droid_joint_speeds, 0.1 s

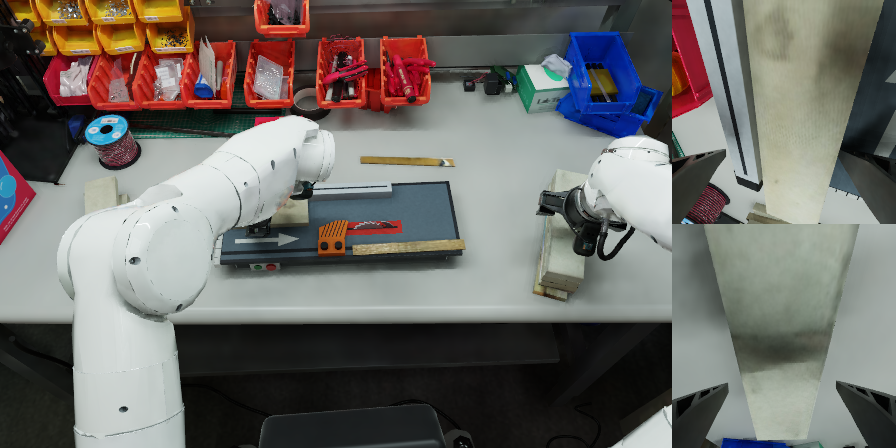R joints 64 -50 -91 -94 -19 -29 21, 516 -431 88, 42 -16 -89, 35 94 0, 80. L joints -36 -90 61 -69 -59 43 -48, 592 167 79, 33 39 -86, -93 2 -35, 81. Camera -19 0 874, 57 0 -82, -5 -100 -4

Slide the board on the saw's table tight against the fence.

[0.16, -0.02, -0.04, -0.06, 0.04, -0.09, 0.04, 0.00, 0.00, 0.02, -0.02, 0.00, 0.03, 0.01, -0.01, 0.00]
